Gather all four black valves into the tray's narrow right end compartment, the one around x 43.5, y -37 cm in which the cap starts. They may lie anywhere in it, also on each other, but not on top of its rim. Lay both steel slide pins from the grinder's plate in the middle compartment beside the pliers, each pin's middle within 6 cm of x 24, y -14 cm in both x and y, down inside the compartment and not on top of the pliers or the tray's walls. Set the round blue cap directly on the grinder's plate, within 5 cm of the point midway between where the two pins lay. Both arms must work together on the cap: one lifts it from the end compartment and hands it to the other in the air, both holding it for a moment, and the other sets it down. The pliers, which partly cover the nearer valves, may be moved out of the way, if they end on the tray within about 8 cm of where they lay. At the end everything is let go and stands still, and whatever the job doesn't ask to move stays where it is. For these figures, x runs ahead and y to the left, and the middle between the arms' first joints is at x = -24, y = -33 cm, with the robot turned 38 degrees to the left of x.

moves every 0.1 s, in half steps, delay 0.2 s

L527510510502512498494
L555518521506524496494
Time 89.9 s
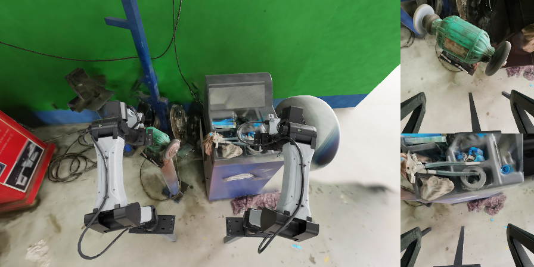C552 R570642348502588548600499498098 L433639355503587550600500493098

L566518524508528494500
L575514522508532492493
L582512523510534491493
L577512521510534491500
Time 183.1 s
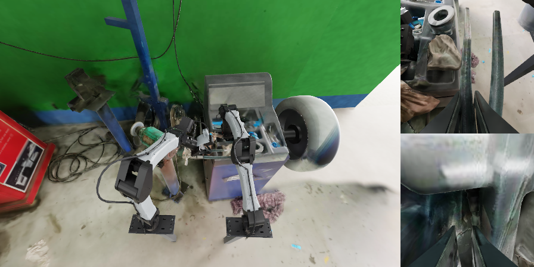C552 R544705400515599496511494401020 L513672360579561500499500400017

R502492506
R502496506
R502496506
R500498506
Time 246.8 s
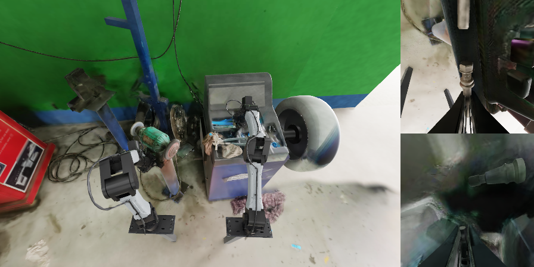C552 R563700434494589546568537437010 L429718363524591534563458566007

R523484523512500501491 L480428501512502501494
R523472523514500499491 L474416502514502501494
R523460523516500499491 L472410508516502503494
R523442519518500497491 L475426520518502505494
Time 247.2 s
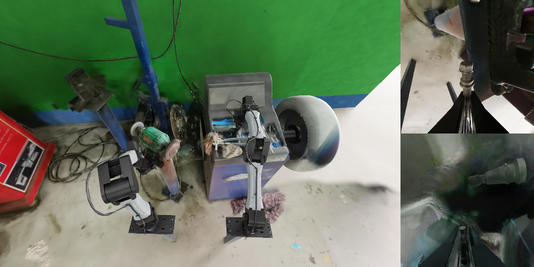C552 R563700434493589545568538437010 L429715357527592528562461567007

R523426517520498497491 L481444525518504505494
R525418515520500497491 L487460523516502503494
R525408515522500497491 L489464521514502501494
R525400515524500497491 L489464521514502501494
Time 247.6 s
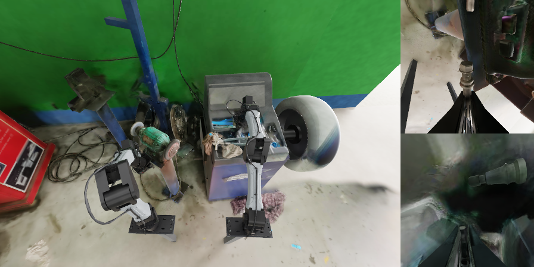C552 R563700434493589545568538437010 L427709356527592530563460566007

R527394512524500497491 L489464521514500501494
R527388510524500497491 L491468519512500501494
R527382510526500496491 L495478512506500502494
R527378510526502496491 L498490506
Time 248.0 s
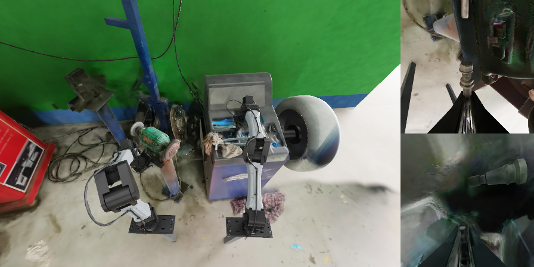C552 R563700434492589545569538438010 L427707357527591533563458565007

R529372508528502496491
R529368508528502496491
R529368508528502496491
R527368510528502496491
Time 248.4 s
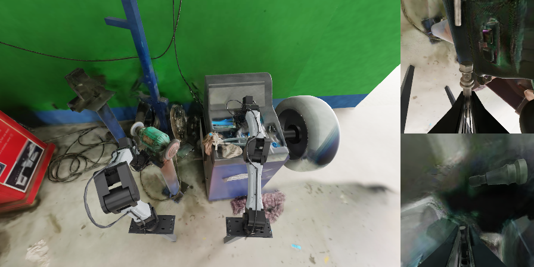C552 R563700434492589546569538438010 L426704359526590535564456564007

R527368510528502496491
R525368511528502496491
R525368511528502496491
R525368511528502496491
R523372511528500496491
R515386509524500497491
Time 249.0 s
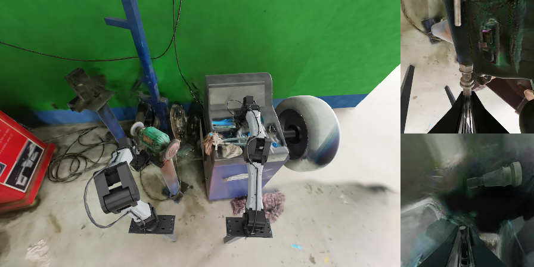C552 R564699434493588546568538438010 L426704359526590535564456564007

R504412508520498497491
R498450504512498499491
R496486502
R496514498
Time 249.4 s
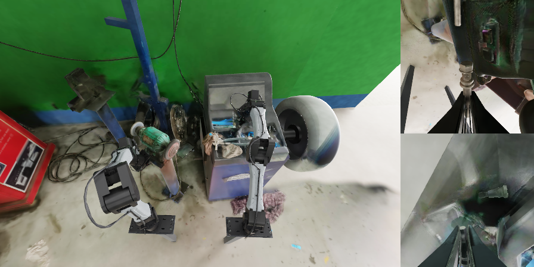C552 R567685435494584554569543441010 L426704359526590535564456564007

R496524498
R498522498
R498518498
R498514500
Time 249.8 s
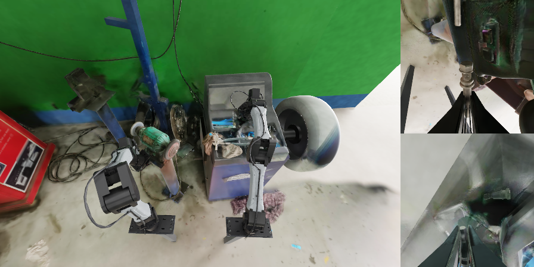C552 R567682435494582557569545443010 L426704359526590535564456564007

R500514500
R500514500
R500512500
R500512500
R500512500
R500512500
R500512500
R500512500
R500510500
R500510500
R500506500
hold
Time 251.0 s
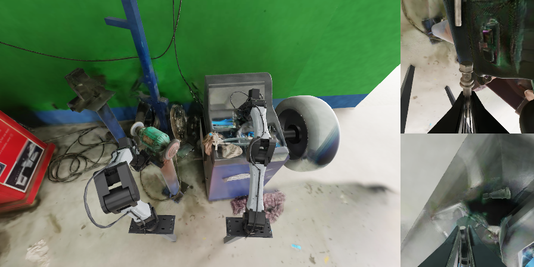C552 R567683435494582557569545443010 L426704359526590535564457564007

hold
hold
R519494489500490492506 L501478480504508500506
R539490476497480484500 L504454462510516499500
R546488471497476482500 L502442462516520501500
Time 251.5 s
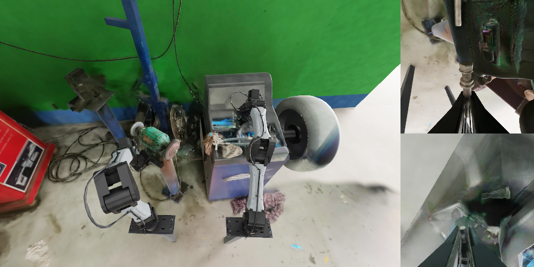C552 R567684435494583556569544443010 L426704358526590534564457564007

R564472466501472476500 L510430465524528503500
R568460462504466474500 L522430463522534501500
R552448465507468476500 L521442475522530501500
R573450456504468470500 L525438484526532502500
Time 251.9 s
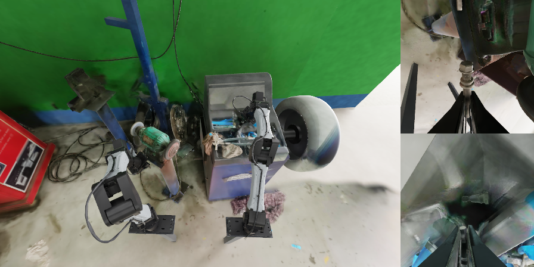C552 R573688432494586551576537447010 L426697351528590534567456560008

R581450455504466470500 L535436480526534500500
R560446462506470474500 L531446484524530499500
R560442462508466473500 L536444494526532500500
R562442460508464471500 L544444493526534498500
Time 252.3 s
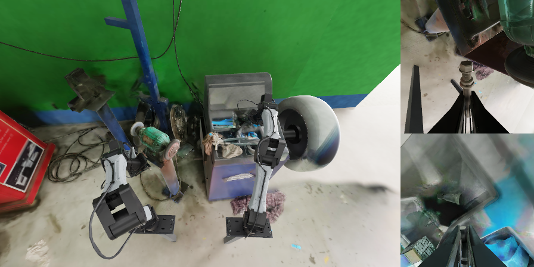C552 R584689425494588547588527461010 L431687345534587536576452544008

R552444465510466473500 L544450493524530499500
R562450460508466473500 L554446499526534500500
R566454458508462473500 L566446500526538498500
R554454467511466475500 L560454502522534497500
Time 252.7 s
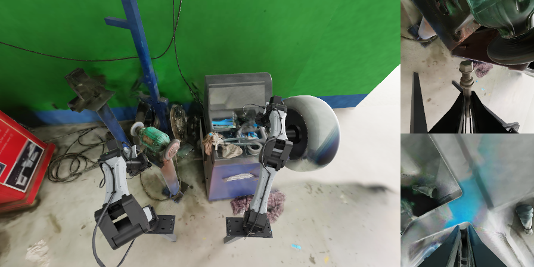C552 R592688420497589546594518472010 L434681343538584539580449532008

R556462467511466475500 L567456510524534497500
R554468467511466475500 L577460513524538497500
R540466474509470479500 L567464512522532497500
R537478476509474479500 L567464522522530497500
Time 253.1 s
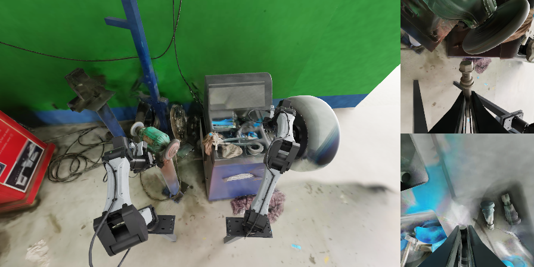C552 R604691413499590544599507488010 L445674344545580539585448510008

R531488482511474481500 L574466528524532497500
R523490483509478483500 L570472526520528495500
R519490485507482488500 L570478526516526495500
R517484489509486489500 L576482532514528495500
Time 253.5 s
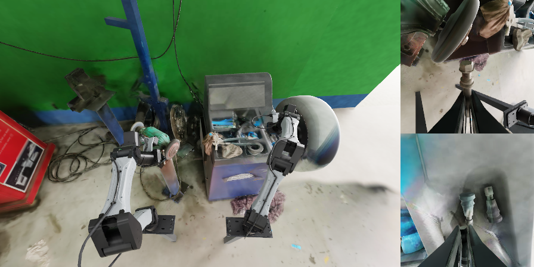C552 R610696409500590544600500500010 L456669347551577540585449488008

R515492489507490490500 L574484534512526495500
R515498489506494492500 L572488536512526495500
R513504489502498494500 L573490540512526495500
R515510489 L575492542512526497500
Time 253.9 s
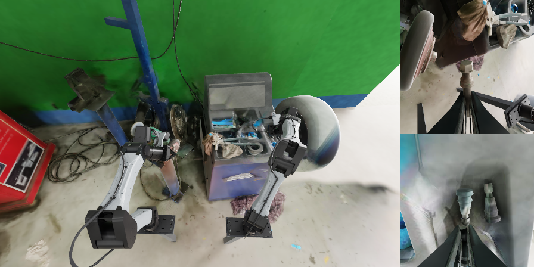C552 R611697408499588547600496508010 L467667353557573537582451470008

R515510489 L577494543512526497500
R515510489500502494500 L577494545514526499500
R513506489498502494500 L577496547514526499500
R512498493 L552500531510520499500
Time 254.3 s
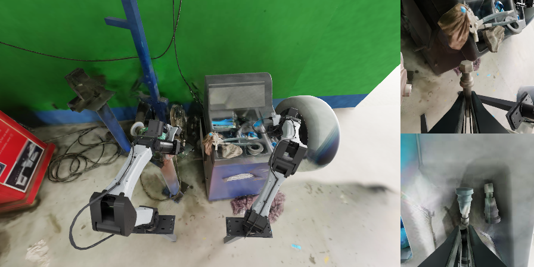C552 R611698408499588548599496509010 L480666360563570534576453455008

R512496493500502494514 L552500533512520499500
R512496493500502494510 L561498540516524499500
R510494493 L577498549518530499500
R508490498 L560502532512524501500
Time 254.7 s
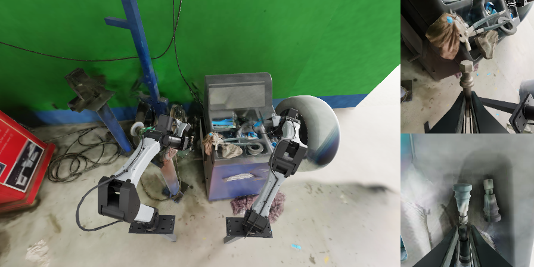C552 R612699408500588547599495509015 L488666365566569531572455447008

R504472498 L560502532514524499500
R502454496 L566496538516526499500
R502438496 L577498547518530499500
R504432506508500498500 L560504532512526499500
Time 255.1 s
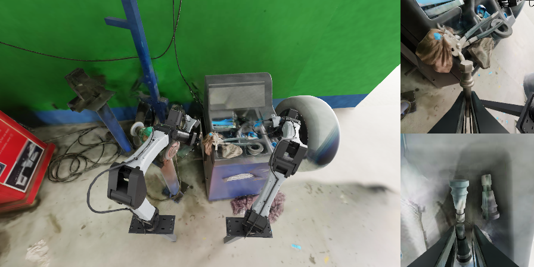C552 R612700406501589546599495509021 L499666374569567527565460435008

R507414516512500495500 L562506530512526499500
R505406512512500495500 L568502536514528497500
R505400512514500495500 L580506539516530497500
R505418512512500495500 L582516537514532497500
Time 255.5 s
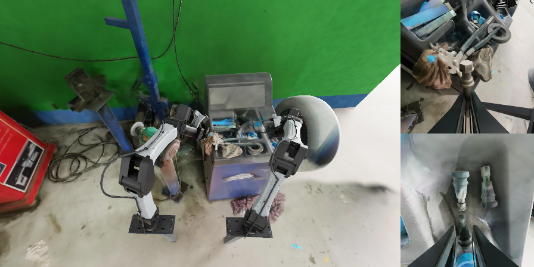C552 R612696404500591543600496508021 L509666381571566524558465426008

R505432512512500495500 L582518537512532499500
R503444512512500495500 L576516534510530497500
R501454510510500497500 L576518534512528497500
R501454510510498497500 L578520533512528497500
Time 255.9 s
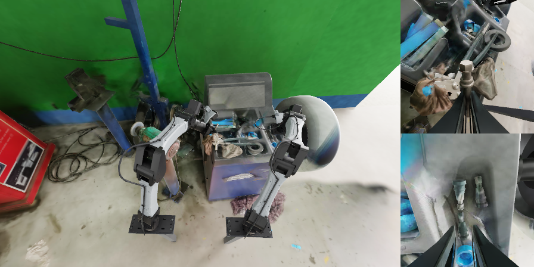C552 R613691405501590543600495508021 L519667389573565520549470418008

R501454510510498497500 L572522528510526497500
R500460508510500497500 L570528526508526498500
R498472504506500500500 L566530526508524498500
R498482502 L564528526508522496500
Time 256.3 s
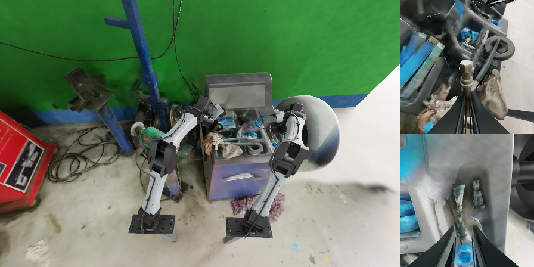C552 R613688405502589545599494508021 L532669397575565515539476411008

R498494502 L547524511506516496500
L540522506508514494500
R498502500 L538518506508514492500
R496502500 L539516510510514491500
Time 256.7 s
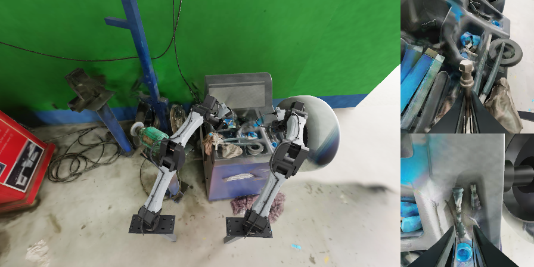C552 R613685406503588547599493508021 L539673402576564512532479408008

L536522506508512492500
L532526500506512494500
L530522498504512494500
L528526498502512494500
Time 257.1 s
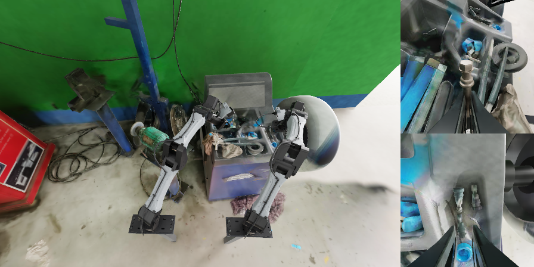C552 R613685406502588547599493508021 L543673405578561514529484406008

L528528500504510494500
L528524496504510494500
L521522491500510496500
L517528485496510500500
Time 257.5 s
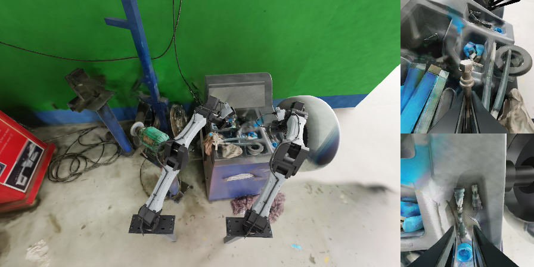C552 R613685406502588547599494508021 L545674406580559515528487405008

L515528487496508500500
L513524489496508498500
L513520489496508498500
L513520489496508498500
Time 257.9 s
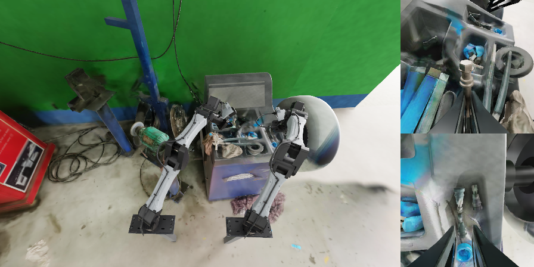C552 R613685406502588547599494508021 L546674406580558515527488404008

L511518491498506498500
L508510492
L504506494
L498502496
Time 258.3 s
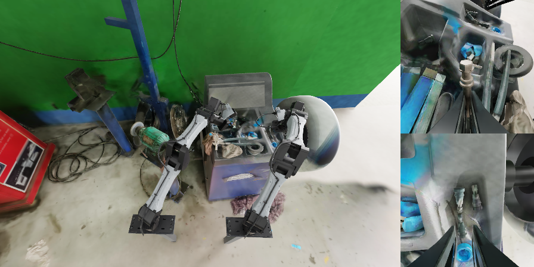C552 R613685406502588547599494508021 L548677406581558512524487404008

L498496498
L498492500
L498492500
L498488500
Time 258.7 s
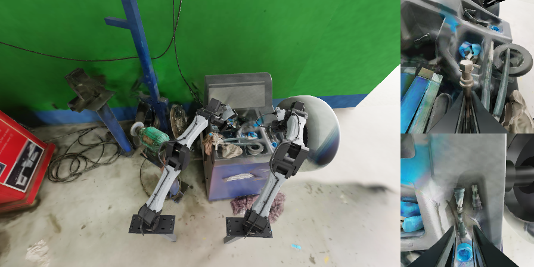C552 R613685406502588547599494508021 L548679405581558511523486404008

L498488500
L498486500
L498480502
L498480502
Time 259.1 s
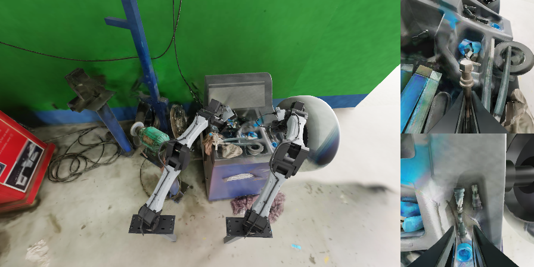C552 R613685406502588547599494508021 L548680405580559510523485404008

L498480502
L498482502
L498486502
L498494502
hold
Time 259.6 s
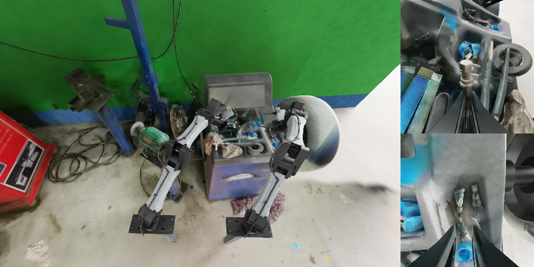C552 R613685406502588547599494508021 L548678405581558511523486404008

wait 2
L496522504497492510500
L494542504495486520500
L492556506494480526500
L496568508496480526500
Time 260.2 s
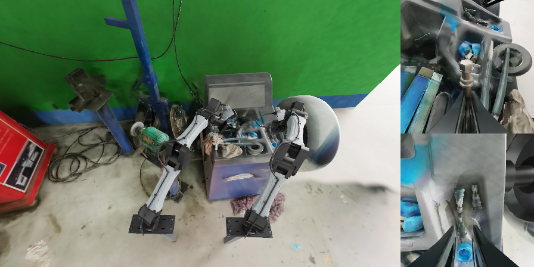C552 R613685406502588547599494508021 L547678405579560512525486404008

L496574508493482524500
L494578506489484523500
L492580504487486519500
L496578506489488515500
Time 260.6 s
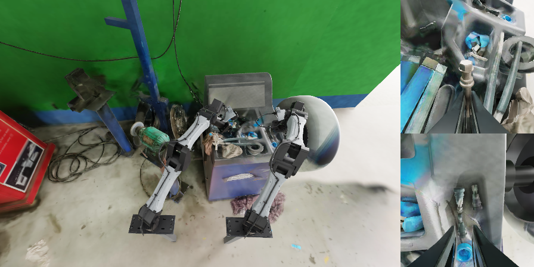C552 R613685406502588547599494508021 L546681405572567518532490406008

L498584504489492513500
L498592500485494513500
L498590496485494513500
L500586494485496513500
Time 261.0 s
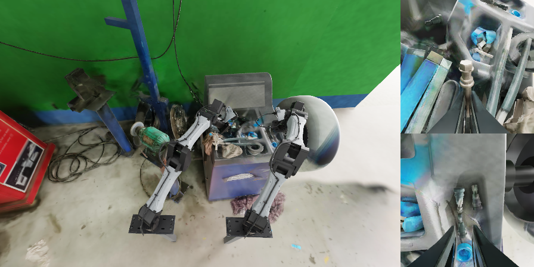C552 R613685406502588547599494508020 L545682406569569521537492407008

L500586494485496511514
L502580494485496511513
L502582492485496511508
L502580494485496511500
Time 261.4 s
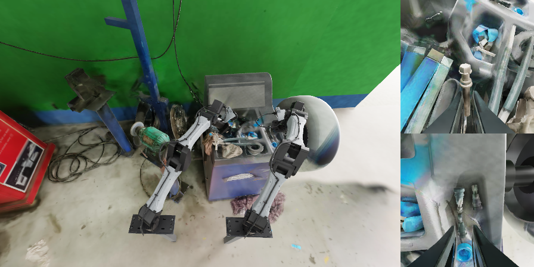C552 R613685406502588547599494508020 L545683406568570521537492408016

L500572494487498509500
L498552496490498507500
R477492519502496496507 L498520498
R456484537504494492507
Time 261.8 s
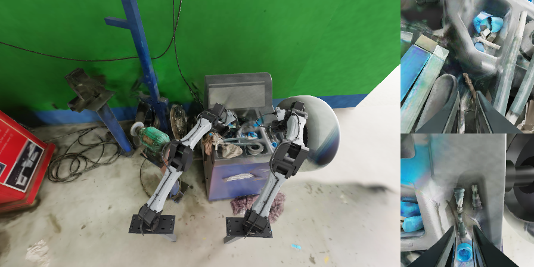C552 R613685406502588547599494508020 L546692406565574518539488409020

R448480543505492490500
R435480554505492488506 L498476500502500498500
R435484556503492488506 L498456500506500496500
R447488555503496488500 L498442502508500494500
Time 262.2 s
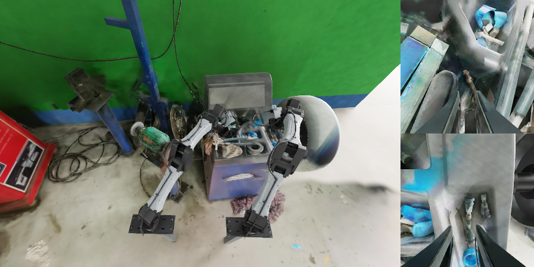C552 R607682410502587549599492512028 L545694405564575517539487409020

R445508553501496488500 L496422502511500491500
R443528554497496488500 L496402504513500489500
R445534551495498488500 L494388502515502487500
R441532556497498488500 L486384493511496487500
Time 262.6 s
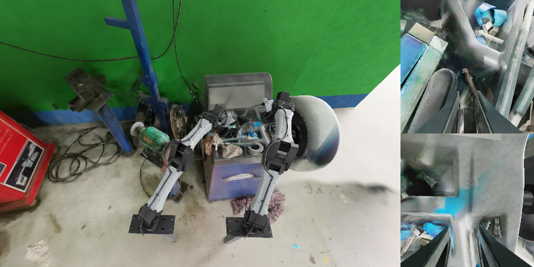C552 R596676418504584554598485516032 L545694405564575517540487409020

R441532556497498488500 L477382481509492489500
R445532553497498488500 L470390474504488492500
R443540554501498488500 L460402468498484494509
R443546557507498488500 L454420463494480496509
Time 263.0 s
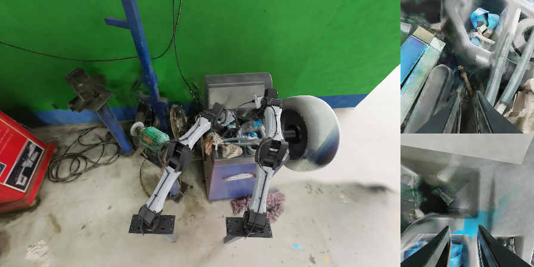C552 R586676427505583555596481520032 L543687402564575517541485410020

R460540540505500490500 L464436474496484496500
R466560526496500492500 L460434474500482494500
R471572522494502492500 L450436469500480492500
R477580525492502494500 L437434460498478494507
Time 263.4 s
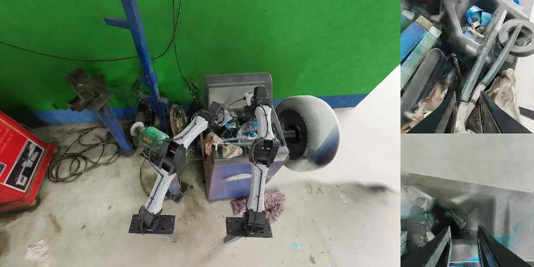C552 R577676435507579562595475521032 L538682396562577517547481414029

R479592517488502495500 L434426462500474492507
R485596513486502497500 L430428466501472490500
R491586513490502497500 L426438464500472492500
R492566508492502496500 L424446465498472492500
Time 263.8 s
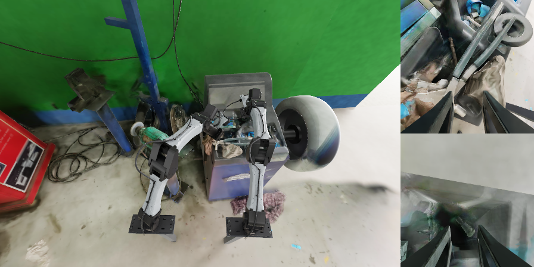C552 R573682438508579561594474522032 L531679388560578518554477419035

R492558502492502496500 L424450465498472492500
R492556500490502497500 L424452465498472492500
R492554498490502497500 L422452465498472492500
R494548498492502496500 L422454467498474492500
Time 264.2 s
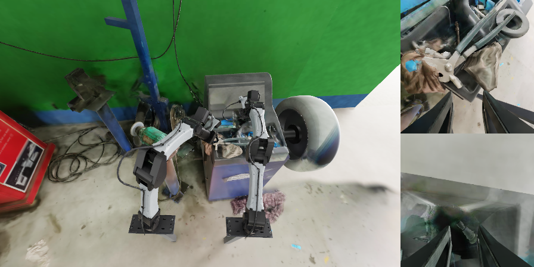C552 R573687439508579561594474521032 L519675380558578523565472430035

R494546498492502496500 L422458467498474492500
R494542498492500496500 L422462463498474494500
R496528498494500498500 L421466459498474494500
R500516500 L419468459496474494500
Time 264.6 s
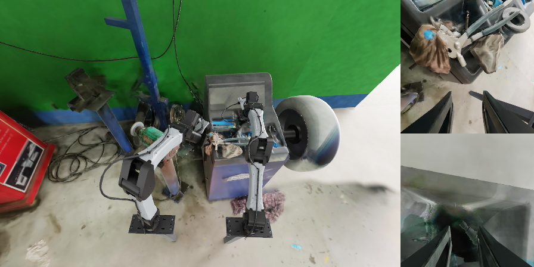C552 R572690439509580559594474522032 L507672373557578527573467440035

L417472459496474494500
R502494500 L420476461496474494500
R502488502 L422478461496474494500
R502486502 L423478461496474494500
